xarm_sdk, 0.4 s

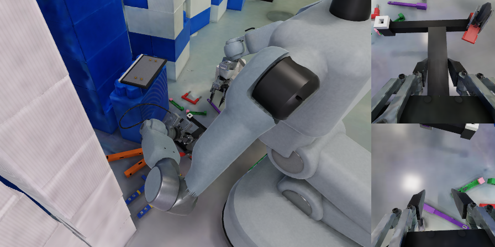R 431 -159 135, -6 38 -92, 96 27 4, 50. L 365 67 104, 0 -71 -71, -100 0 0, 34. Camera -143 566 1000, 50 -44 -75, -66 -75 0
right.set_servo_cartesian([431.4, -159.2, 135.1, 177.3, -22.3, 106.8])
right.set_gripper_position(416)
left.set_servo_cartesian([364.7, 67.5, 103.8, -179.6, -45.0, -90.5])
left.set_gripper_position(286)

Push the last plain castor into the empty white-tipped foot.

right.set_servo_cartesian([424.2, -205.4, 117.7, 178.0, -16.1, 108.7])
right.set_gripper_position(422)
left.set_servo_cartesian([364.7, 67.2, 104.0, -179.5, -45.0, -90.6])
left.set_gripper_position(0)
